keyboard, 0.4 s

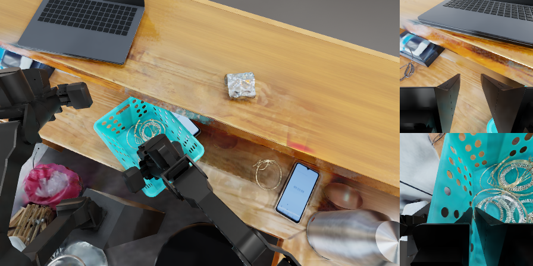R -169 695 165, -67 67 31, 68 40 62, 2. L -372 558 333, -10 61 79, 99 -2 14, 31. Camera 779, 0 94 35, 100 0 0

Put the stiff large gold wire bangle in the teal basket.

R> d2 f2 s1 i1 x2
